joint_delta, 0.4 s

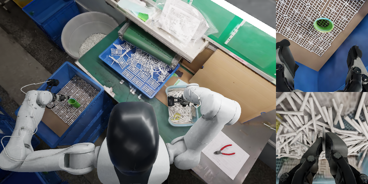R joints -116 72 77 -116 -20 -26 -2, 322 -352 37, 0 5 -100, 100 -4 0, 4. L joints 70 5 -67 -96 -6 -3 -62, 385 524 95, 27 -2 -96, -8 -100 0, 91. Camera 69 -35 1124, 31 0 -95, -4 -100 -2

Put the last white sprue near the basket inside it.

R525504497495500479498517 L500500500500500500500501
